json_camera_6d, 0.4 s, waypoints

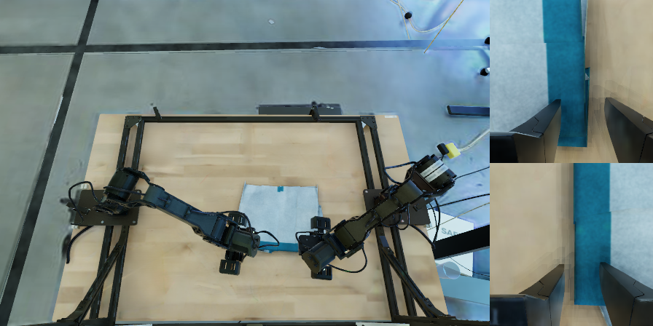R 219 288 995, -24 37 89, 9 -91 40, 25. L -15 280 1000, 29 43 85, -14 90 -41, 31. Camera 1049, 1 -41 -91
{"right": {"position": [0.219, 0.288, 0.995], "rotation": [-0.966, -0.175, -0.190, 0.085, -0.911, 0.404], "gripper": 0.025}, "left": {"position": [-0.015, 0.280, 1.000], "rotation": [0.946, 0.001, -0.325, -0.141, 0.903, -0.406], "gripper": 0.031}}

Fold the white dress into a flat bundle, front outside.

{"right": {"position": [0.219, 0.289, 0.999], "rotation": [-0.966, -0.175, -0.190, 0.085, -0.911, 0.405], "gripper": 0.020}, "left": {"position": [-0.015, 0.281, 1.004], "rotation": [0.946, 0.000, -0.323, -0.139, 0.903, -0.407], "gripper": 0.026}}
